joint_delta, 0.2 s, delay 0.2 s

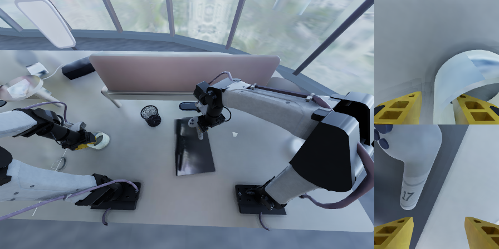R joints 36 112 86 -66 1 8, 291 -101 82, -1 -3 -100, 48 -88 2, 53. L joints 46 102 60 -48 1 16, 206 520 27, 0 -2 -100, 50 -87 1, 31. Camera 57 1 560, 45 1 -89, 2 -100 0

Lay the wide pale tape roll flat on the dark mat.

R410409421498497251501 L500500500500500500501
